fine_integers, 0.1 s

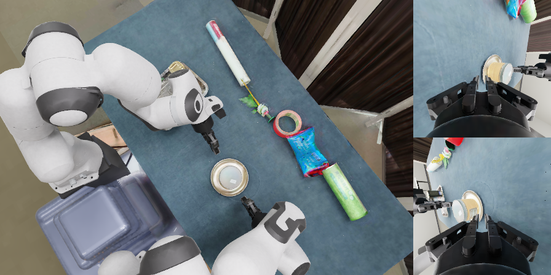R 402 -228 61, 4 66 -75, -5 -75 -66, 17. L 423 -2 60, -3 -68 -73, -4 -73 68, 17. Camera 274 -166 1230, 12 18 -98, 82 -57 0
40228,-22846,6120,-24165,809,-260,1690,42326,-219,5993,23939,-656,-208,1691

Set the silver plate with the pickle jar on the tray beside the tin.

40399,-22888,5892,-24052,809,-280,1682,41897,-859,5897,23960,-673,-311,1672
